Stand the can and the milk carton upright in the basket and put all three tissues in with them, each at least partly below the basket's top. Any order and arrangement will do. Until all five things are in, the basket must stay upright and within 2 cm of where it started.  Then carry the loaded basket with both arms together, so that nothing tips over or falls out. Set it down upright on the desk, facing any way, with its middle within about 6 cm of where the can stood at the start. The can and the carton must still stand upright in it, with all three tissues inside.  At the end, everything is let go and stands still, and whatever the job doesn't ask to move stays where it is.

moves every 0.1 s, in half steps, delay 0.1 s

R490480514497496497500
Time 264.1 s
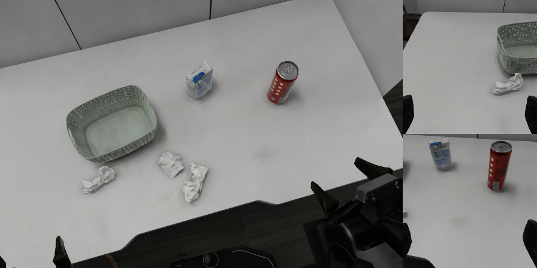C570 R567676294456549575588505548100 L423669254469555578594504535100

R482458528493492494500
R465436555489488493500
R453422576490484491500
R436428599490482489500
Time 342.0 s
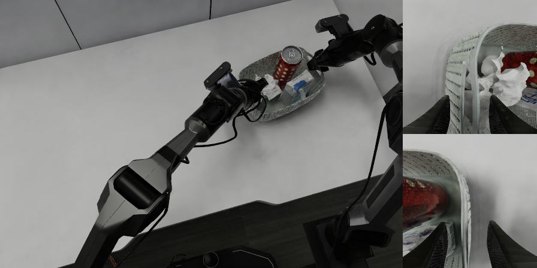C570 R577713376467592522587521544034 L530711354534583545576448539034

R498512491
R498512491
R498512491
R498512491
R500510492
R499508496
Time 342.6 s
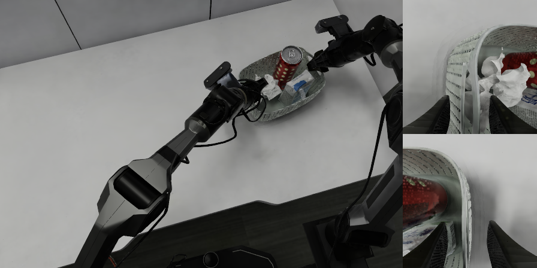C570 R577713375466592521587522544034 L530711354533583546576448538034

R501506496
R501506498
R501506498
R501506498
R501504498
R501504498
R501504498
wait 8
R506482493 L492482490
R511466490 L485466479
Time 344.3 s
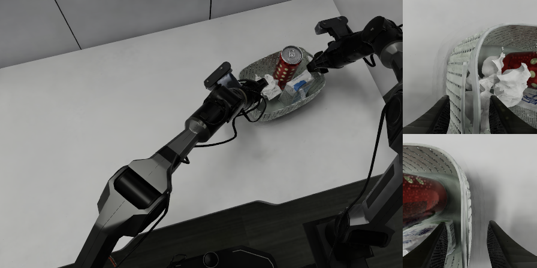C570 R577714375466592521587522544034 L530711354533583546577448538034

R525438484 L467438460
R535410478 L452414448
R547398477 L439412442
R554400475 L431418442
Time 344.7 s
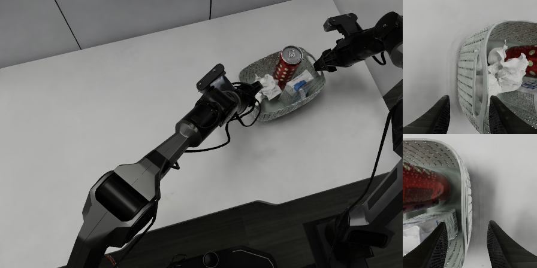C570 R581706372465591520587524543034 L524702346532584544577450539034

R549420478 L438438454
R543436480 L447454465
R526458488 L467472483
R514472493 L483486493
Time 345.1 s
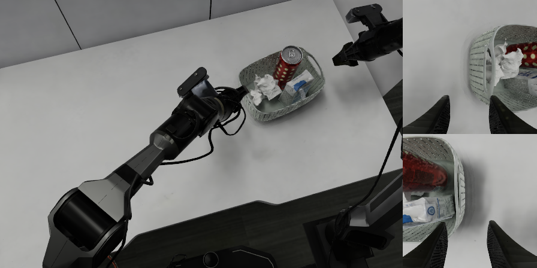C570 R588696369464591520587525542034 L515692339532583545577449538034

R507480498 L494494498
R504482499 L496496501
R504486501 L496494501
R502492501 L498494501
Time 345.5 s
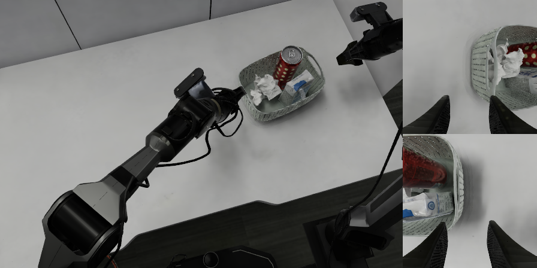C570 R589694369465592520587523543034 L514692338532583545577450538034

L498494501
L498492501
L496492501
L496492501
L498494501
L498494501
L496494501
L498494501
L498494501
L498494501
L498494501
L498494501
L498494501
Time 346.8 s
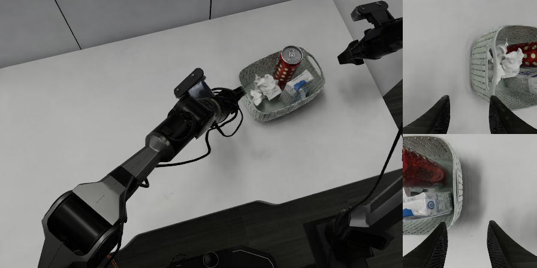C570 R590693369466592521587523543034 L514692338532583546577449538034

L498496501
hold
hold
hold
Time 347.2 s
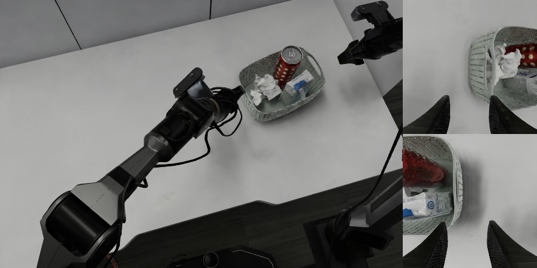C570 R590693369466592521587523543034 L514691338533583546577448538034

hold
hold
hold
hold
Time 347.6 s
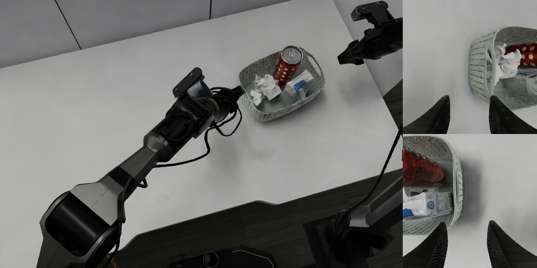C570 R590693369466592521587523543034 L514691338533582546577448538034

hold
hold
hold
hold
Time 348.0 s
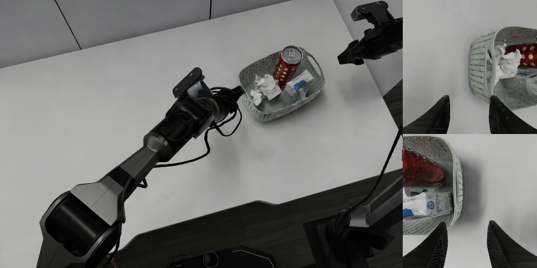C570 R590693369466592521587523543034 L514691338533582546577448538034

hold
hold
hold
hold
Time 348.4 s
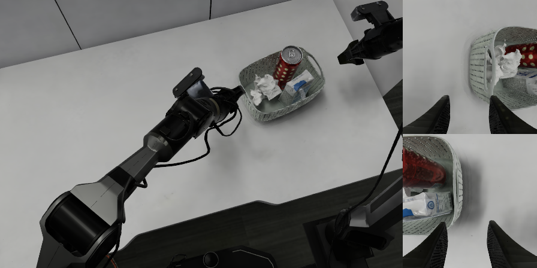C570 R590693369466592521587523543034 L514691338533582546577448538034

done
